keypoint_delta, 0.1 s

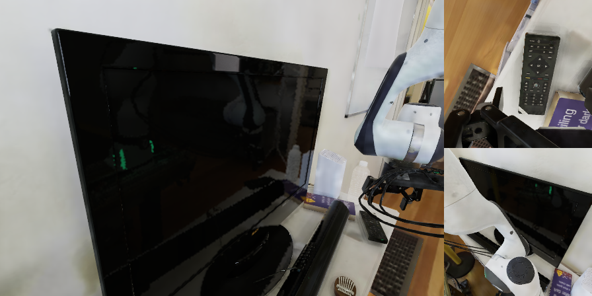R 546 398 619, 7 99 14, -95 2 30, 88. Camera 524, 0 31 95, 100 -1 0

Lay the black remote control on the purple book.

R500508512494503493497499500
